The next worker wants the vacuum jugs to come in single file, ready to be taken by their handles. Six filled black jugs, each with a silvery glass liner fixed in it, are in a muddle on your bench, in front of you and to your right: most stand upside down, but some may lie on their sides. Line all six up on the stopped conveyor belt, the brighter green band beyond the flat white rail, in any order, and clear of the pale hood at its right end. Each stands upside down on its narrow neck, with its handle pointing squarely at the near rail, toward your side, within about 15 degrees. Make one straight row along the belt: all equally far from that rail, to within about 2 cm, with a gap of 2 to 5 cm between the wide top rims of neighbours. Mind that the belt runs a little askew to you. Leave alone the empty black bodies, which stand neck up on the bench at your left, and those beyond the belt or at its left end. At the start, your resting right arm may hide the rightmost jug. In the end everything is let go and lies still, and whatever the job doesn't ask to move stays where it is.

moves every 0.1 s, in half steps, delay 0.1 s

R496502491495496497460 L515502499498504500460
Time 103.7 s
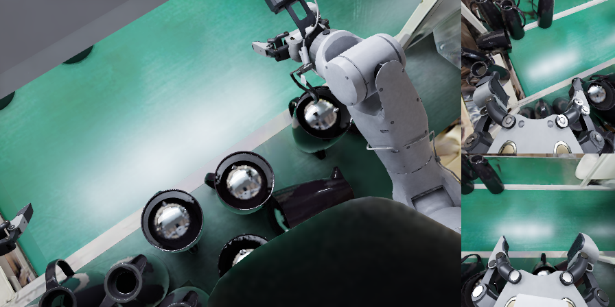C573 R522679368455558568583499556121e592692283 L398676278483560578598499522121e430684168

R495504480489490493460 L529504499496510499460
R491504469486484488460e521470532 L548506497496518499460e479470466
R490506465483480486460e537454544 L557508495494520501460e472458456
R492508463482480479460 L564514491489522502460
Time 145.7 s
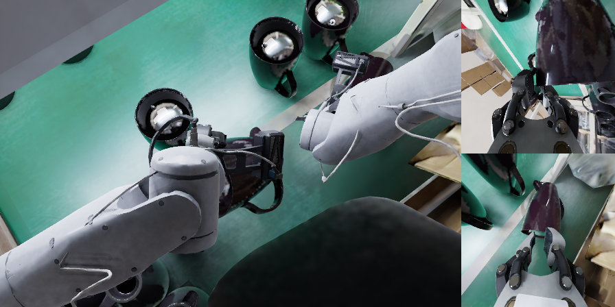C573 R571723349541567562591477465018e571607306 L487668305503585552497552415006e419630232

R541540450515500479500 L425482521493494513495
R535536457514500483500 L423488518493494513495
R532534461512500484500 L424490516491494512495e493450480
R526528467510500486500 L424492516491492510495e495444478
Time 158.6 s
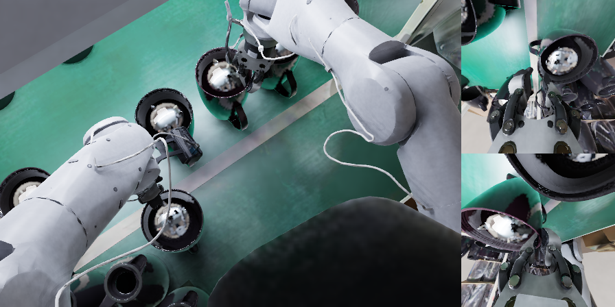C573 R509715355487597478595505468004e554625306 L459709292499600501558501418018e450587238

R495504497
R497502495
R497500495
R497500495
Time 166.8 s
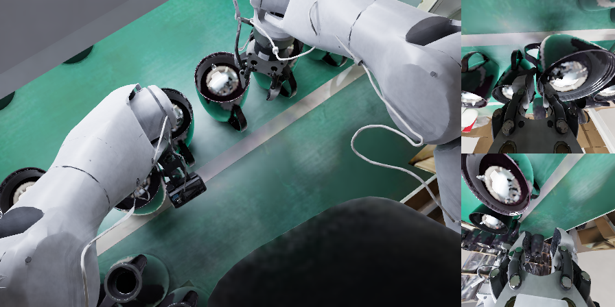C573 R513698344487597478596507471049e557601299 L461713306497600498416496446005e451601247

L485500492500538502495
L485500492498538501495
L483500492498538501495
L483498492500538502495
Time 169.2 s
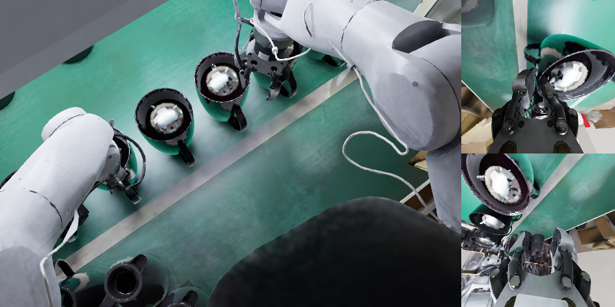C573 R513698344487597479596506472049e554601297 L439717301497600504432495573005e444598242

L492504500
L496502499
hold
hold
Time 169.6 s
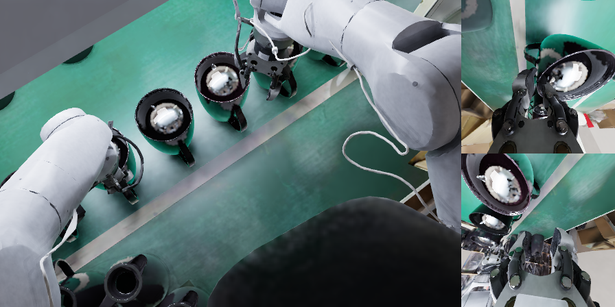C573 R513698344487597479596506472049e554601297 L438718301497600503434495575005e443599242

hold
L494508499500496498495
L492516498502494499495
L492518498
L499516498
L500514498e514504510
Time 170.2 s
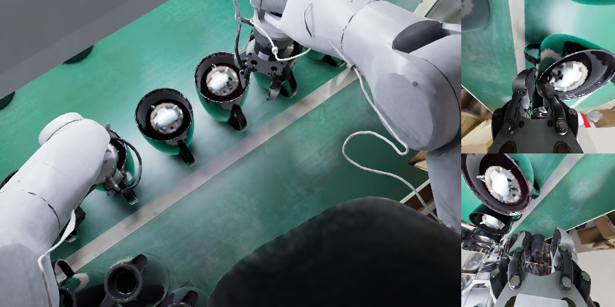C573 R513698344487597479596506472049e554601297 L437721301497600504432495573005e443600243

L498510500e518502511
L496504499500500500514
L496500501500498500514
L498500501500498500511
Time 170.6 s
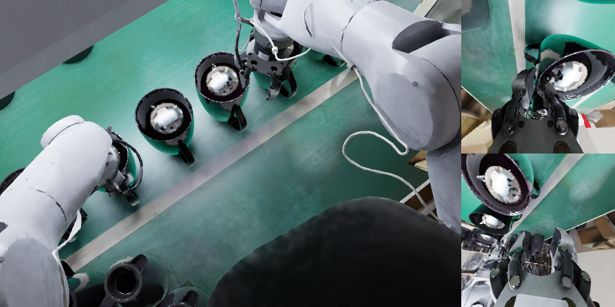C573 R513698344487597479596506472049e554601297 L437722301498600505432495573011e444600244

hold
hold
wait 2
L499488498
L500474498
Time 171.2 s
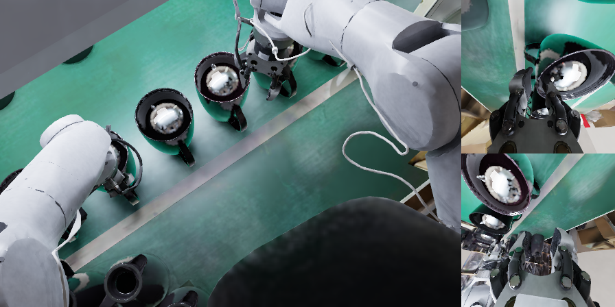C573 R513698344487597479596506472049e554601297 L437722301498600505431495572017e444600244

L500446500
L502426500
L506432493500502500532
L513450482500502500532
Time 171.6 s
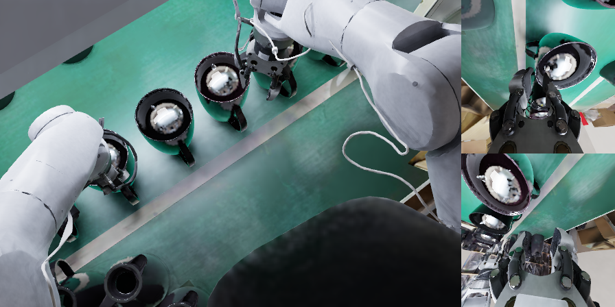C573 R513698344487597479596506472049e554601297 L437712300497600504431495572023e445593240

L518458469500500500520
L520454468
L522456462
L522460460
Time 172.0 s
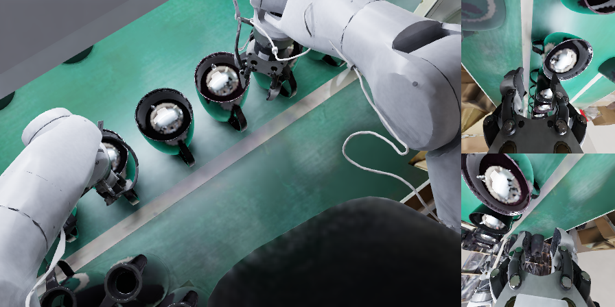C573 R513698344487597479596506472049e554601297 L440703295497600504431495572048e447585235

L514476475
L506490491
hold
hold
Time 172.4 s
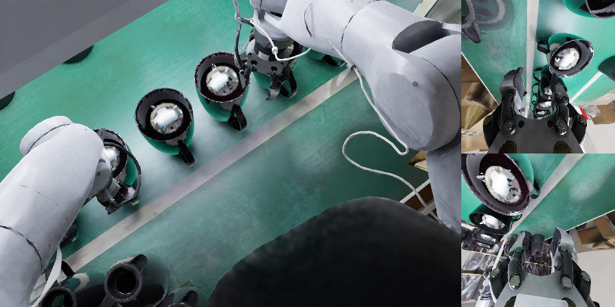C573 R513698344487597479596506472049e554601297 L442699291497600505431495572048e448581230

hold
hold
hold
hold
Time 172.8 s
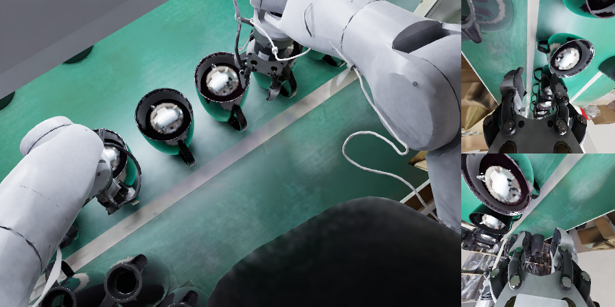C573 R513698344487597479596506472049e554601297 L442699291497600505431495572048e448581230

hold
hold
hold
hold
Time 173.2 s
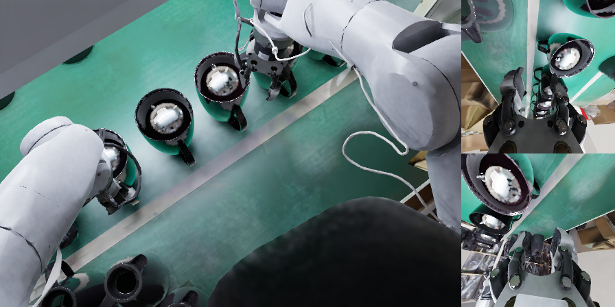C573 R513698344487597479596506472049e554601297 L442699291497600505431495572048e448580230

hold
hold
hold
hold
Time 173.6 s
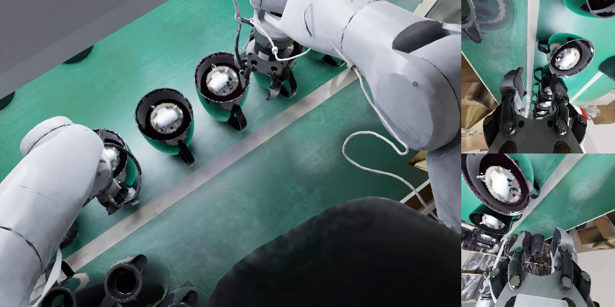C573 R513698344487597479596506472049e554601297 L442699291497600505431495572048e448580230

done
